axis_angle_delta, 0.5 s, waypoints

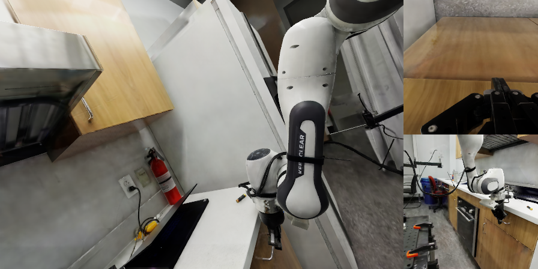R 637 7 -115, 23 -3 -97, -10 99 -5, 0. Camera 361 455 378, 63 -77 -8, -72 -54 -44

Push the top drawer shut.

position: 0.9 0.5 -0.5; rotation: 0.42 -0.62 -0.66 1.3
